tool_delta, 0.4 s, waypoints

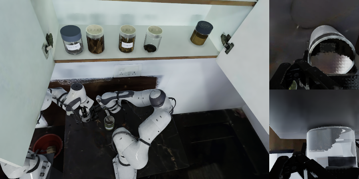R -259 1248 577, -79 47 -40, 46 0 -89, 80. L -254 1173 580, 0 100 0, -37 0 93, 77. Camera 1277, 10 81 58, 99 -12 0

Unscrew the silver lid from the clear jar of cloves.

R504500499500501500480 L500499500499500424483
